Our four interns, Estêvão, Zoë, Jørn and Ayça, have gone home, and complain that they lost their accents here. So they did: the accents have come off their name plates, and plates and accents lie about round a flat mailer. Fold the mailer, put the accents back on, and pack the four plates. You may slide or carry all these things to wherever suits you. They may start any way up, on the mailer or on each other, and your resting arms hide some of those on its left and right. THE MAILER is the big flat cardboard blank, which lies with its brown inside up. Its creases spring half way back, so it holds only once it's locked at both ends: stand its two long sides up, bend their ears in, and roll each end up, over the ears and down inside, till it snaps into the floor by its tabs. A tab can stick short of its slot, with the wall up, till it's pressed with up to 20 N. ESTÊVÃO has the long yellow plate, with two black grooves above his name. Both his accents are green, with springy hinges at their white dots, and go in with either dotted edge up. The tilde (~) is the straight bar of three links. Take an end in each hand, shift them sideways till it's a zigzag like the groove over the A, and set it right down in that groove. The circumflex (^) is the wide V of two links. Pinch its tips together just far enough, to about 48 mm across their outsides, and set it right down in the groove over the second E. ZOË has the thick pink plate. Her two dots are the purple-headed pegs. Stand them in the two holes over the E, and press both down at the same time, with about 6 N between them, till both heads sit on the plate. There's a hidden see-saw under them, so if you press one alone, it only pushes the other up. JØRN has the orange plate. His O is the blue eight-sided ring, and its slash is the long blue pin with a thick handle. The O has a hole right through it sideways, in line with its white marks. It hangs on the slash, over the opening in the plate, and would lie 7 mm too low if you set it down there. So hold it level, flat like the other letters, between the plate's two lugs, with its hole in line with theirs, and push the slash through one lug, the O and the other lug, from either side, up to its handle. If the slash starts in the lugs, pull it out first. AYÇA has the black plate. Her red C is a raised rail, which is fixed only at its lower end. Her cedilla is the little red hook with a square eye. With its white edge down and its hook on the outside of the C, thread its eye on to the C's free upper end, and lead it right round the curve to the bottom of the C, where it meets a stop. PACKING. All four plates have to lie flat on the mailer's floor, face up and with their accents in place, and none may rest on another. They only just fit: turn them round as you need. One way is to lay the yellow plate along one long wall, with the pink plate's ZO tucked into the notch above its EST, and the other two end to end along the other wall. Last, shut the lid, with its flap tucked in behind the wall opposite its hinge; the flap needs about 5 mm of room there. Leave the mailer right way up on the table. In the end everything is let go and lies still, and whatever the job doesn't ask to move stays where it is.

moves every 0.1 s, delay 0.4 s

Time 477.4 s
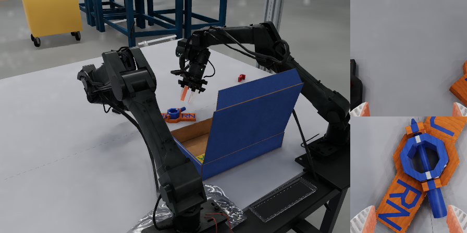C531 R505639513467586462454520587056 L458635511558544568577499436063

R511496504509508489500 L453527499496488504500
R512496504509508488500 L453528499496488504500
R512495502509507489500 L454529496494488504500
R511495504508505492500 L461525495494488505500
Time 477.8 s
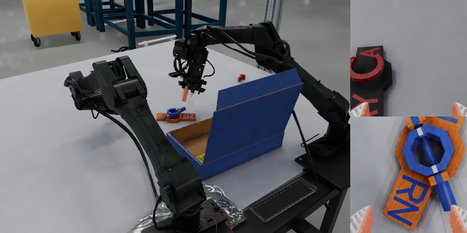C531 R506640512475591468465522591060 L446639512556538573579500439063

R512494503510508490500 L468520496493489506500
R514496501513512486500 L473517497493490506500
R513499500514514485500 L474518497492490506500
R513501501515514486500 L475519496492490506500
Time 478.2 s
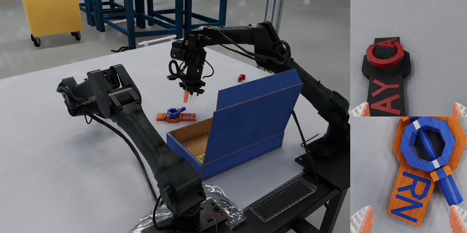C531 R507641510480595474474520594060 L440642512556535575580500441063

R515501504514514487500 L475521496491489506500
R514498508512510490500 L475521496491489506500
R513497509512509492500 L475521495491489506500
R513498507512508492500 L475521495492489506500
